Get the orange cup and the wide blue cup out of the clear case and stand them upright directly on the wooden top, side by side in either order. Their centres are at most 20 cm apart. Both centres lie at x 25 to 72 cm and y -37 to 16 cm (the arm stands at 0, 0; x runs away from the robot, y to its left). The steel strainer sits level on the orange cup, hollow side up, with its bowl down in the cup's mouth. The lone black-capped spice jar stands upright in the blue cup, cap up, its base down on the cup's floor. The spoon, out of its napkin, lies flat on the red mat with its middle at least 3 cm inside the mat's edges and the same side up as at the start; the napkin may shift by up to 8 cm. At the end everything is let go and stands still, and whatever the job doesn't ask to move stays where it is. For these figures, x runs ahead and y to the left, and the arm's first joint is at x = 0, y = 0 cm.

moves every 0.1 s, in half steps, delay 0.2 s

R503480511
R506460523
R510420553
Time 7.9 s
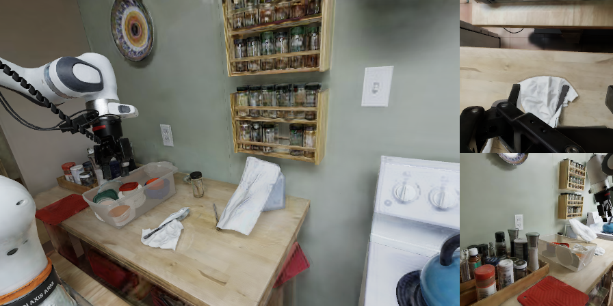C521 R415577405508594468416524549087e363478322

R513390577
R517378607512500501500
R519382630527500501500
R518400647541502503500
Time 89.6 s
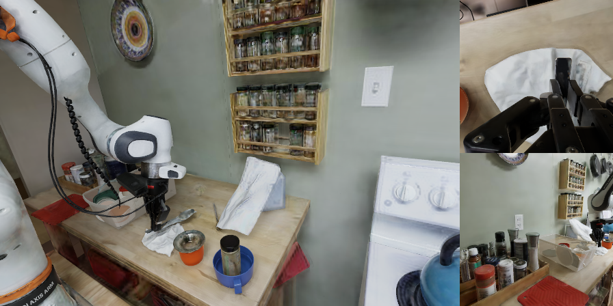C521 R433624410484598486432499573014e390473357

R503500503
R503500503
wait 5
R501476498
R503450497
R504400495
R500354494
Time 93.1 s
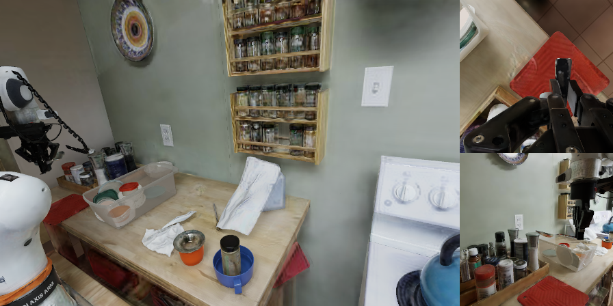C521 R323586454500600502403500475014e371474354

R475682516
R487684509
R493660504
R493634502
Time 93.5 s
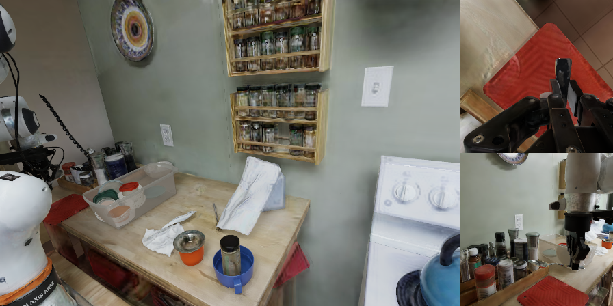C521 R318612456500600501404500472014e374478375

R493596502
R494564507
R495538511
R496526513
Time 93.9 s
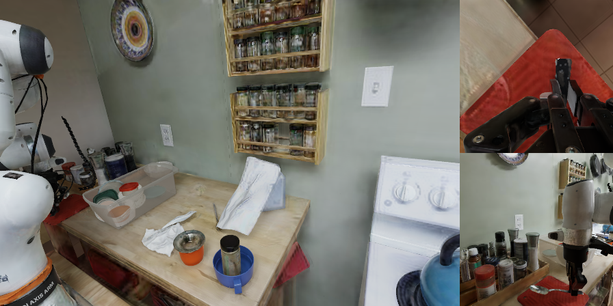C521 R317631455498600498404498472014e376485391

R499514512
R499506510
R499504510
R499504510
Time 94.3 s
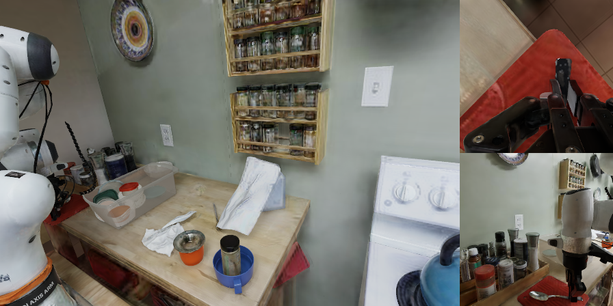C521 R317634455499600499404498472014e376488394

R499504510502500499520
R499504510502500499520
R499504510502500499519
R504504509502500499511
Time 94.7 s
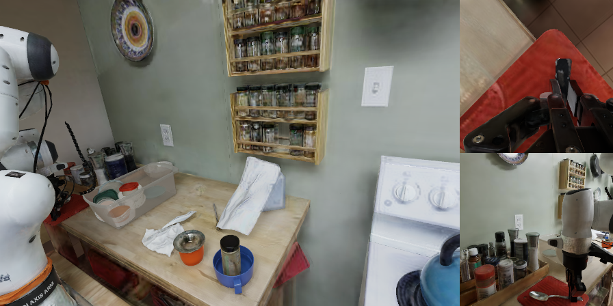C521 R316634455499600499404498472023e376488394

R505502506
R505502506
R503502503
hold
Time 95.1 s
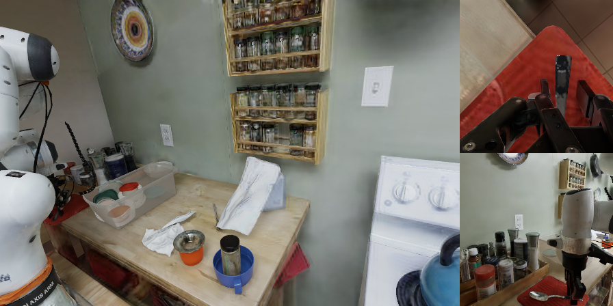C521 R316634456499600500404499472034e375488394

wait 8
R502482501
R502460501
R502416501
R502374494
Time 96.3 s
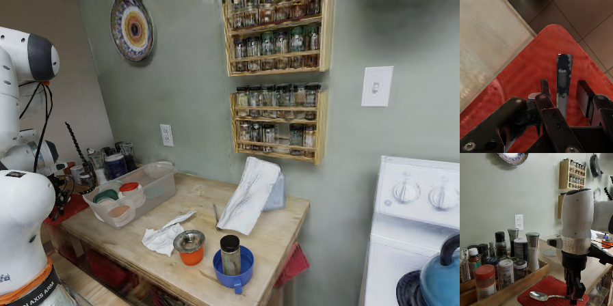C521 R317634457499600500404499473034e376487393

R499340487499496498540
R501320482499494496540
R503334476500494494540
R504354472500494494540
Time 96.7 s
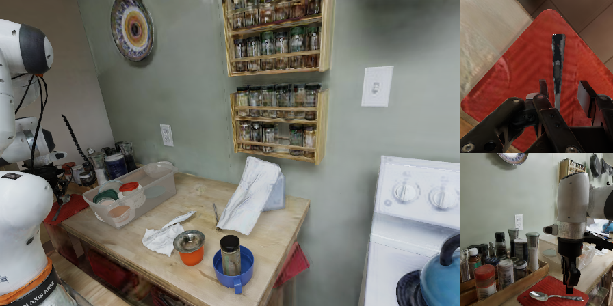C521 R315617461497600500403497475046e376483385

R505394468499494496532
R505426468497494497522
R505458468494494498513
R503476470494494500500
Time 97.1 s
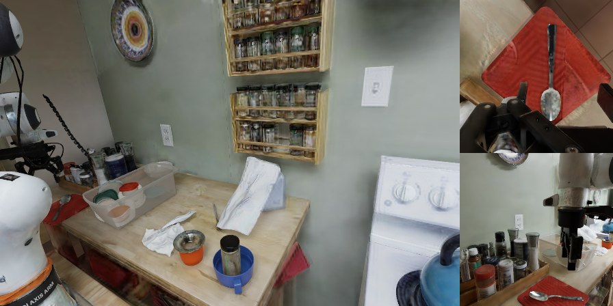C521 R315600461499600503403500474084e374477373

R500486471494494500500
R498488472494494500500
R496488472494496500500
R496488472494496500500
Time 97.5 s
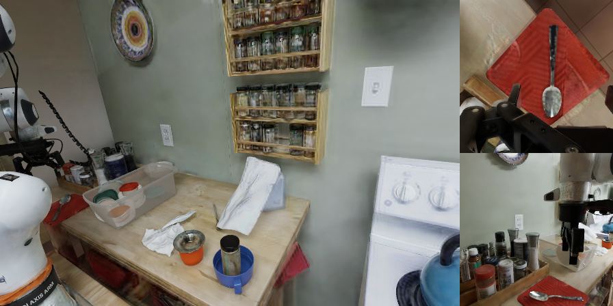C521 R316598461499600503403500474087e374476370

R498488477
R501488484
R503492490
R504498495
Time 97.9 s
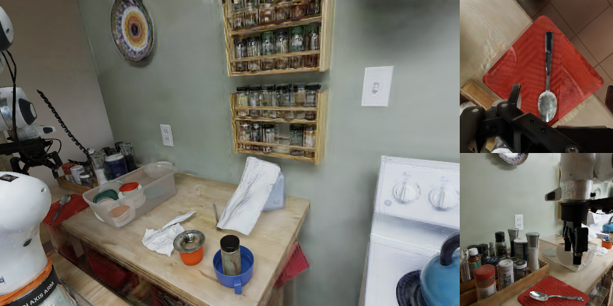C521 R315597458499600500404499472087e373476368

R505504497
R504506499
R502506501
hold
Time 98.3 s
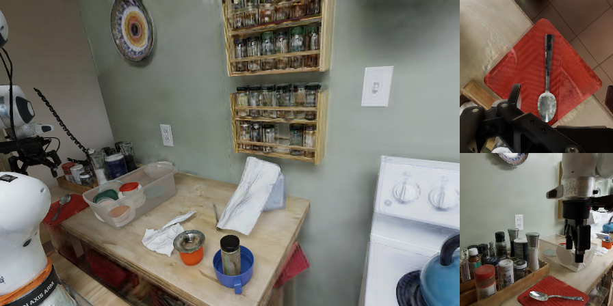C521 R316596457500600500404500472087e373475367

R497502503
R497500503
R497500503
R497500503
R497500503
R497500503
hold
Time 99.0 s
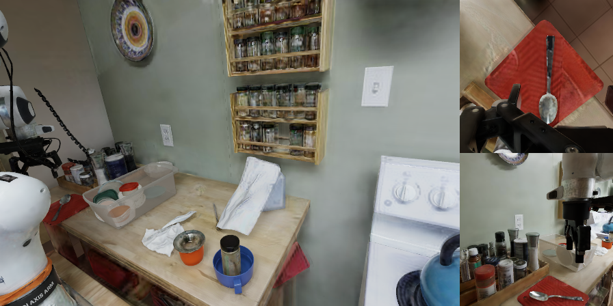C521 R316597457500600500404500472087e373475367

hold
hold
hold
hold
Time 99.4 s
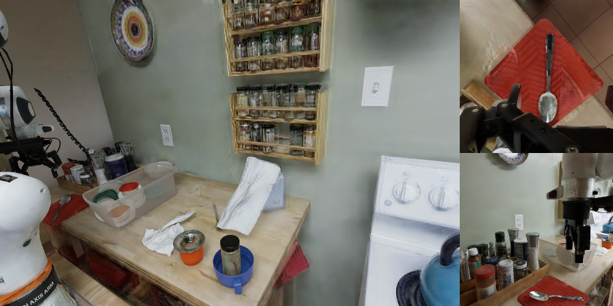C521 R316596457499600500404499472087e373475367

hold
hold
hold
hold
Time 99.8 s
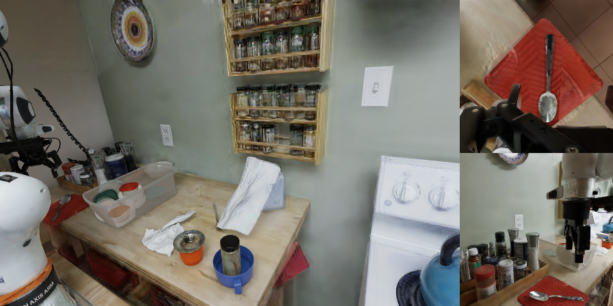C521 R316596457499600500404499472087e373475367

hold
hold
hold
hold
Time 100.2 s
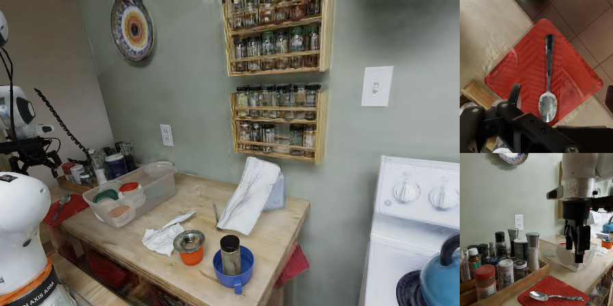C521 R316596457499600500404499472087e373475367

hold
hold
hold
hold
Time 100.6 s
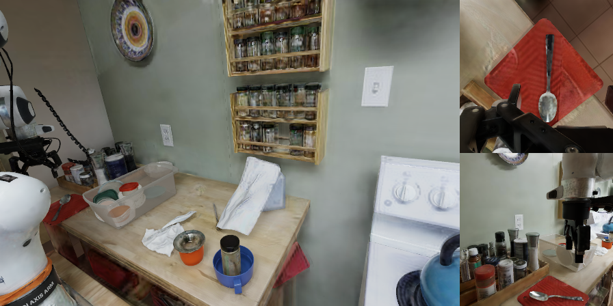C521 R316596457499600500404499472087e373475367

done
